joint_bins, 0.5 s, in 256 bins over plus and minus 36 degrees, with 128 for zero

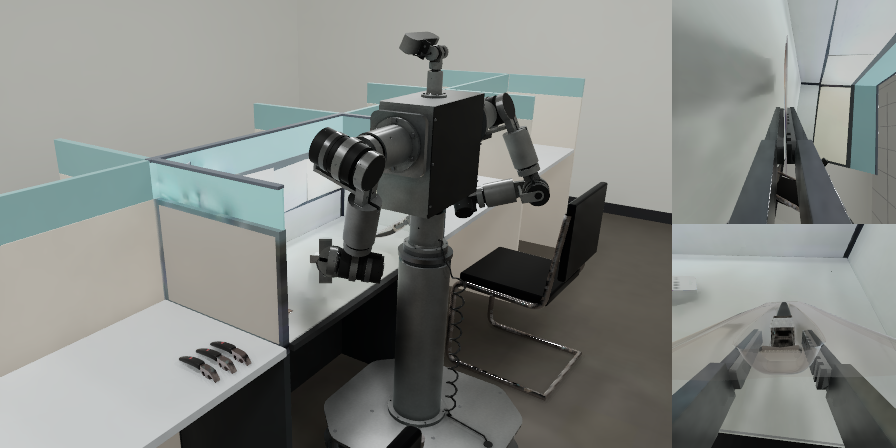R joints 67 -82 67 98 -38 -26 -134, 321 -409 104, 80 8 -59, 9 -100 -1, 34. L joints 73 104 -30 -45 -25 -7 -75, 394 -21 84, 55 -77 -31, 18 -25 95, 2. Camera -761 1504 906, 55 -76 -34, -81 -59 0

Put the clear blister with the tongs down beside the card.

140 146 109 145 155 89 122 0 125 129 136 139 123 118 126 0
